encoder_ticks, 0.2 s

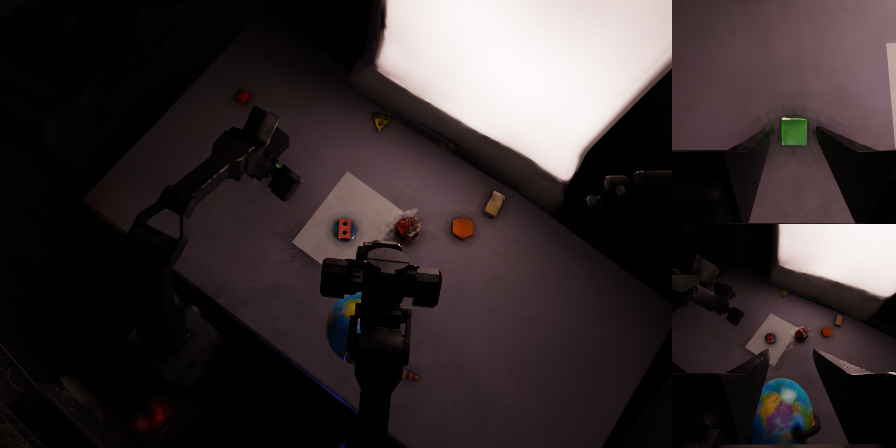R joints 34 92 105 -60 0 0, 343 -13 307, 55 38 -74, 57 -82 0, 50. L joints 13 111 74 -34 4 13, 414 335 27, 33 0 -94, -1 -100 0, 52. Camera 118 -104 1297, 22 18 -96, 65 -76 0
2440,3096,3238,1363,2045,2048,50,2197,3313,2887,1664,2097,2196,52

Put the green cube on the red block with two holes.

2440,3096,3238,1363,2045,2048,50,2195,3317,2884,1671,2096,2194,53
